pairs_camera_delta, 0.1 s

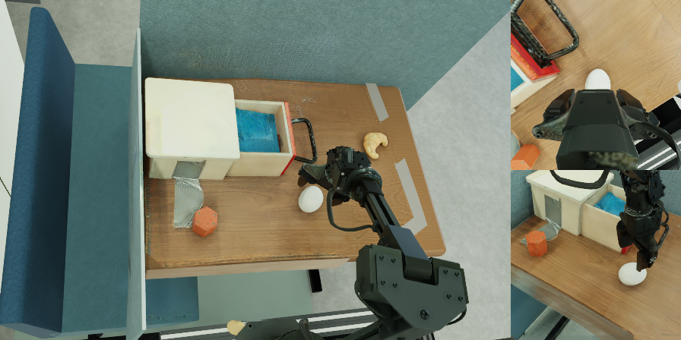R 115 34 829, -16 29 94, 85 52 -2, 56. Camera 788, 25 -42 -87

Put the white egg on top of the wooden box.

position x=-3 y=+9 z=+13 rotation rx=-0.5 ry=+1.1 rz=+3.5
